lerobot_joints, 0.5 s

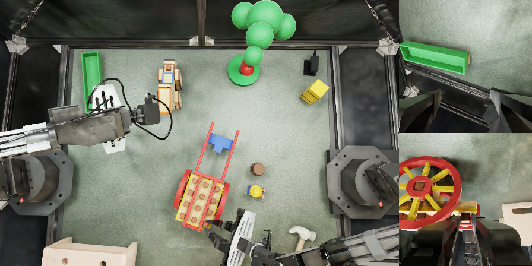R joints 30 10 30 -68 37 -77, -118 -25 102, 23 67 -71, -95 32 -1, 13. L joints 16 -3 23 23 88 1, 159 247 166, 26 38 -89, -93 -15 -33, 57. Camera 14 -3 861, 15 1 -99, 1 -100 0
{"right_j1.pos": 30.4, "right_j2.pos": 10.1, "right_j3.pos": 30.2, "right_j4.pos": -68.1, "right_j5.pos": 37.1, "right_j6.pos": -77.1, "right_grip.pos": 23, "left_j1.pos": 16.5, "left_j2.pos": -2.7, "left_j3.pos": 23.5, "left_j4.pos": 23.1, "left_j5.pos": 88.1, "left_j6.pos": 1.0, "left_grip.pos": 98}

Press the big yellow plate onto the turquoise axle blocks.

{"right_j1.pos": 30.4, "right_j2.pos": 10.1, "right_j3.pos": 30.2, "right_j4.pos": -68.1, "right_j5.pos": 37.1, "right_j6.pos": -77.1, "right_grip.pos": 0, "left_j1.pos": 17.9, "left_j2.pos": -11.2, "left_j3.pos": 47.6, "left_j4.pos": 50.2, "left_j5.pos": 72.4, "left_j6.pos": 26.4, "left_grip.pos": 100}
